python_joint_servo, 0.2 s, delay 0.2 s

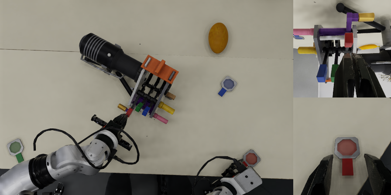R joints 35 -15 6 -41 37 11 -57, 144 -283 37, 55 -66 -50, -77 -64 0, 38. L joints -42 69 -34 -46 75 -40 -52, 268 78 131, 69 -34 -64, 47 88 3, 0. Camera 144 13 840, 25 1 -97, 3 -100 0
right.servo_j([0.609, -0.265, 0.113, -0.724, 0.652, 0.183, -0.987])
right.gripper.move(0.038)
left.servo_j([-0.738, 1.203, -0.600, -0.798, 1.305, -0.698, -0.900])
left.gripper.move(0.000)

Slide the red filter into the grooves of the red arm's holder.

right.servo_j([0.595, -0.224, 0.144, -0.594, 0.594, 0.081, -0.927])
right.gripper.move(0.039)
left.servo_j([-0.738, 1.204, -0.600, -0.801, 1.303, -0.698, -0.901])
